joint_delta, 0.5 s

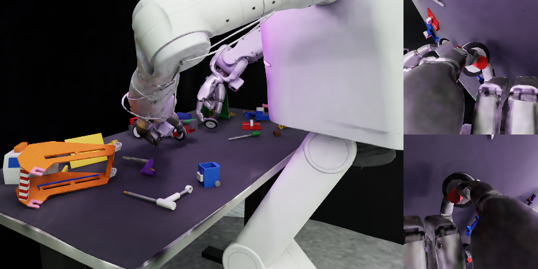R joints 88 -42 -22 79 -71 19 -8, 452 -148 51, -39 30 -87, -92 -3 40, 14, tips -36 -84 196, -33 -104 194, -18 -75 99, 1 -78 91, 19 -87 80. L joints 69 -45 -5 82 -62 5 -6, 443 65 47, -26 -72 -64, 92 3 -40, 14, tips -40 85 193, -39 106 194, -17 75 101, 3 76 93, 21 82 84. Camera -227 922 338, 54 -80 -26, -83 -56 0

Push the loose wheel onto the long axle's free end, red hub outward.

R458515534448606516522486 L500500500500500500500486t500500500i500500500
